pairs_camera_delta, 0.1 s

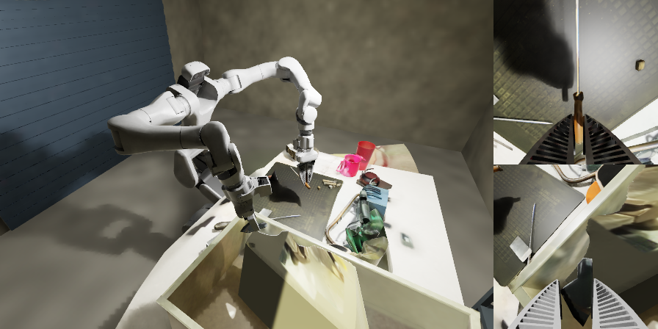R 28 206 893, 26 66 71, 22 67 -71, 44. L 291 84 1238, 8 93 35, 95 -18 25, 12. Base. Camera 900, 0 -83 -56

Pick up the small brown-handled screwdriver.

R: rotation rx=+0.0 ry=+0.1 rz=-0.1 grip=-6 | L: position x=+0 y=+0 z=+0 rotation rx=+0.1 ry=+0.0 rz=+0.0 grip=-12 | base forward=-2 left=-10 turn_left=-0.8
